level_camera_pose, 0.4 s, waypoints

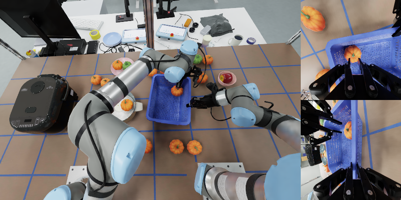R 206 701 287, -66 74 10, 74 67 -11, 14. L 153 696 433, 0 100 -1, -32 -1 -95, 29. Camera 806, -4 90 43, 100 5 0
R551675322434574510574567489014 L538674358500600499468499405029

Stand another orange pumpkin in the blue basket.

R551675322434575510574567489000 L530659366500600500468500405029
